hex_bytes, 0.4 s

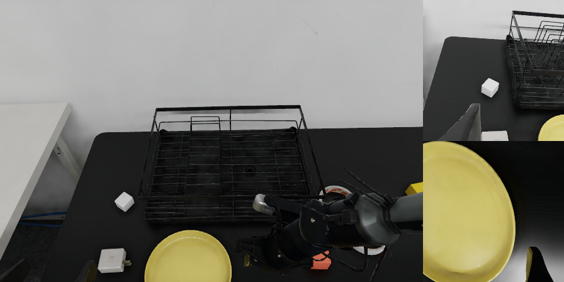R 62 595 227, -38 91 13, 92 39 -8, 31. L -240 431 157, 11 33 94, 99 -10 -8, 100. Camera 679, -3 73 68, 100 4 0

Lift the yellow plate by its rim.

7E57838C4806799831B03800800800800800800000
